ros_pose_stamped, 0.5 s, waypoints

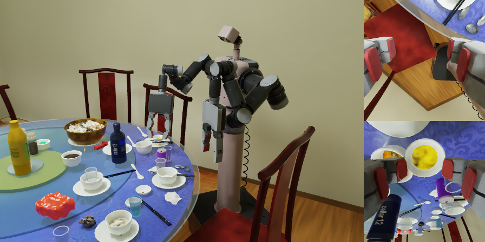R 482 -34 96, 21 31 -93, -79 62 3, 59. L 344 424 169, 1 -1 -100, 3 -100 1, 106. Camera 951 1677 850, -32 -88 -34, -94 34 0
right_pose: {position: {x: 0.4818, y: -0.0337, z: 0.0960}, orientation: {x: -0.427, y: 0.884, z: 0.097, w: 0.163}}
right_gripper: {position: 0.0587}
left_pose: {position: {x: 0.3439, y: 0.4243, z: 0.1686}, orientation: {x: 1.000, y: 0.015, z: 0.006, w: 0.003}}
left_gripper: {position: 0.1060}

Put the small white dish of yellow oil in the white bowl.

right_pose: {position: {x: 0.5297, y: -0.0449, z: 0.1001}, orientation: {x: -0.325, y: 0.922, z: 0.097, w: 0.185}}
right_gripper: {position: 0.0578}
left_pose: {position: {x: 0.3440, y: 0.4245, z: 0.1687}, orientation: {x: 1.000, y: 0.016, z: 0.006, w: 0.003}}
